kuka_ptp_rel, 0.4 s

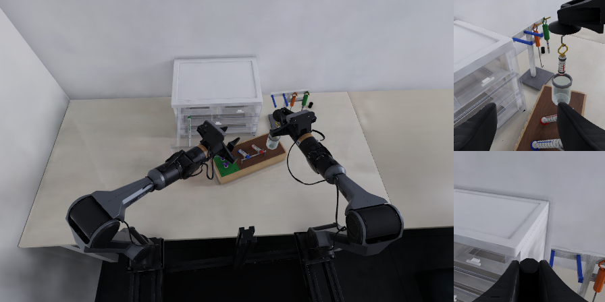R joints 1 75 -37 -24 -28 20, 392 -197 285, 93 32 -15, 33 -94 2, 15. L joints -48 83 -49 3 -7 5, 313 -12 270, 67 -65 -35, -73 -68 -11, 50. Camera -159 30 990, 50 -3 -87, -5 -100 1

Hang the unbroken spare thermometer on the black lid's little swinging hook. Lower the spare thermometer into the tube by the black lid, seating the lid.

R: PTP_REL {A1 0.47, A2 4.12, A3 4.69, A4 7.03, A5 -8.52, A6 -7.15}
R: GRIP(9.1)
L: GRIP(50.1)
